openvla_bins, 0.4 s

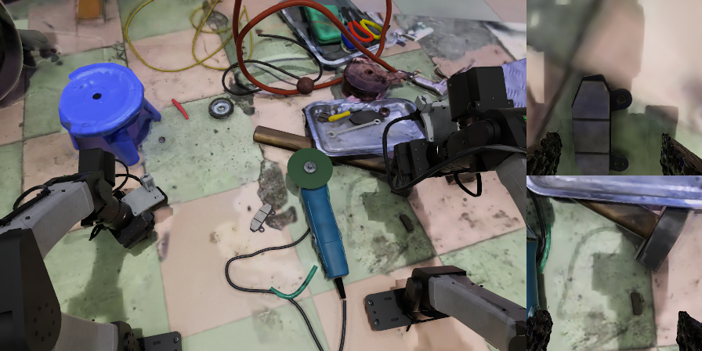R 287 -22 647, -7 12 99, 98 -15 9, 79. L -286 116 786, 9 36 93, 68 65 -32, 65. Camera 772, -1 -47 -88

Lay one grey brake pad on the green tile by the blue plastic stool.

128 128 128 128 128 128 216 130 133 136 119 130 129 174
